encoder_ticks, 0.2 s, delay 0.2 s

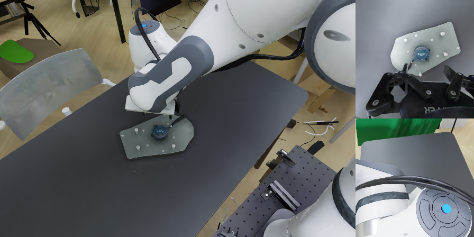R joints -12 14 15 -130 -8 144 58, 540 29 142, 1 -2 -100, 76 65 -1, 87. Camera 132 292 781, 45 -39 -81, -66 -76 0
1915,2205,2221,574,1957,3682,2711,87

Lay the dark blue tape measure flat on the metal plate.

1901,2193,2234,575,1989,3660,2673,88
